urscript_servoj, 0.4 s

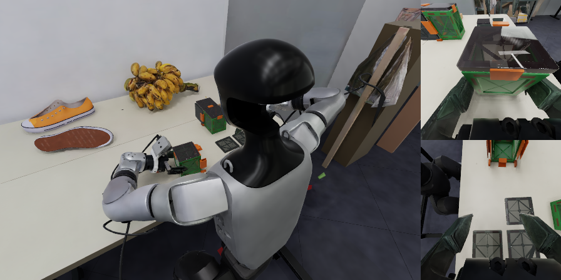R joints -54 -95 67 -2 48 -7 61, 229 -197 70, 6 63 -78, 100 -9 0, 81. L joints -55 48 -60 31 -47 -14 -69, 284 39 44, -11 -90 -42, -99 12 0, 73. Camera -175 232 572, 62 -43 -66, -57 -83 0
servoj([-0.9340, -1.6600, 1.1714, -0.0369, 0.8463, -0.1282, 1.0730]) # right
rq_move(3) # right
servoj([-0.9556, 0.8461, -1.0455, 0.5398, -0.8127, -0.2412, -1.2082]) # left
rq_move(27) # left

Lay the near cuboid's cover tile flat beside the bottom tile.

servoj([-1.3334, -1.3598, 1.0472, -0.3421, 1.0457, 0.6827, 0.8251]) # right
rq_move(0) # right
rq_move(68) # left
